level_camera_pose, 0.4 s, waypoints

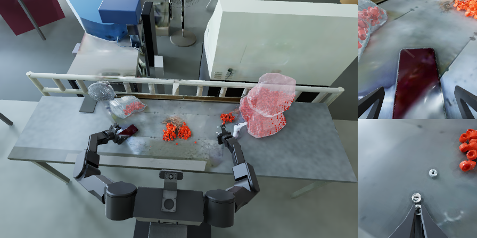R 309 1303 722, -28 64 71, 93 0 36, 7. L -387 1272 715, 63 55 55, 66 0 -75, 93. Camera 1316, 1 84 55, 100 -1 0
R577826431472564571593500536007 L403818429563555555566500425093

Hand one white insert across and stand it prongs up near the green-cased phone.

R574816430469564571592501539000 L428817424575553540547499412032
